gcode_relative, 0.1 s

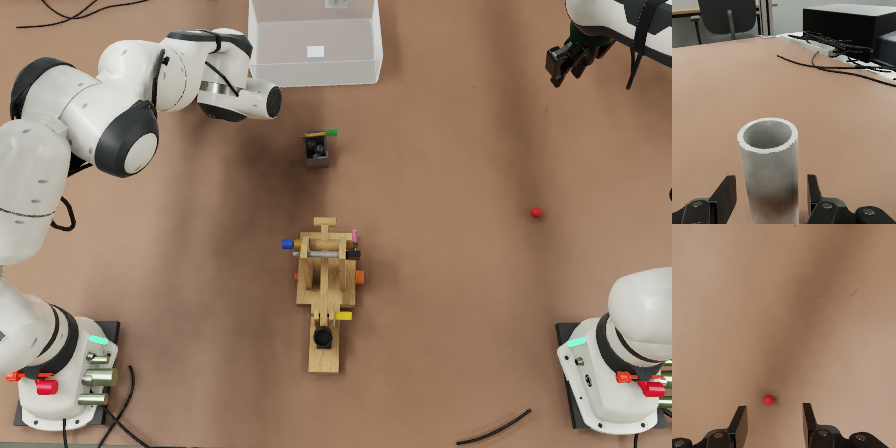R 446 -431 332, 0 -1 -100, 44 -90 1, 44. L 671 417 48, 45 80 -39, 87 -49 0, 54. Camera -239 -15 1154, 42 1 -91, 0 -100 -1

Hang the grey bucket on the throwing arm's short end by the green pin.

T1 G91 G1 X0.0 Y0.0 Z0.0 A0.0 B0.0 C0.0 S47.1
T2 G91 G1 X-0.3 Y-0.6 Z0.1 A0.0 B0.0 C0.0 S53.1
